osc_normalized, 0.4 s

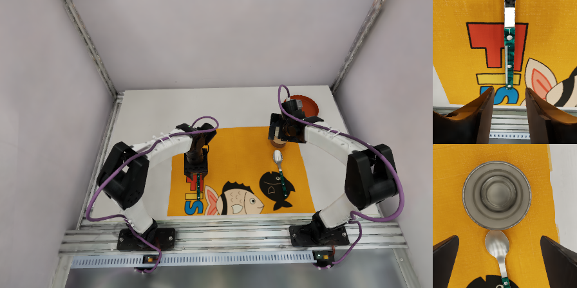R 367 -227 114, 61 -11 -79, -18 -98 0, 90. L 217 128 74, 10 1 -100, 3 -100 -1, 35. Camera -190 50 916, 55 0 -83, -2 -100 -1

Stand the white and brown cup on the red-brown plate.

[0.003, 0.000, -0.007, 0.000, 0.000, 0.000, -1.00, 0.000, 0.000, 0.000, 0.000, 0.000, 0.000, 0.20]
